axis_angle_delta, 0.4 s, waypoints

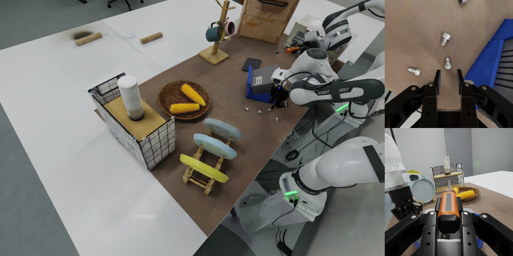R 437 -56 237, 33 94 10, 94 -31 -12, 25. L 338 174 67, 8 -14 -99, 84 -53 14, 30. Camera 254 958 743, 34 -44 -83, -72 -69 8

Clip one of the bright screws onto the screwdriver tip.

right position: -0.1 0.0 0.0; rotation: 0.37 0.92 0.10 30.1; gripper: 0.0
left position: 0.1 -0.5 -5.2; rotation: 0.32 0.31 0.89 1.1; gripper: 3.0
